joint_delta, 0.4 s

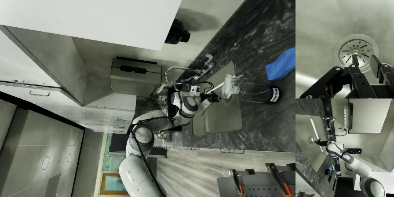R joints 8 51 2 -100 -5 159 3, 666 137 -71, 13 5 -99, -19 98 2, 29. Camera 130 -600 555, 54 83 -14, 2 -18 -98

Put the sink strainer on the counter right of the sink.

R516565484577496499513499
